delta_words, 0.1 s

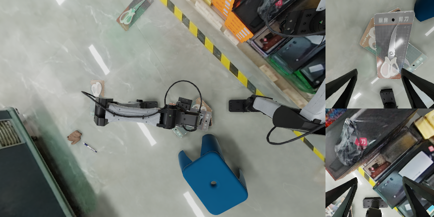R 347 546 261, -1 90 44, 100 0 1, 98. L -33 725 -47, 21 98 6, -23 11 -97, 96. Camera 853, -21 98 -4, 98 21 0

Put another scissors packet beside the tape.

L left 14 down 30 near 32 tipnear 6 tipleft 6 close 1
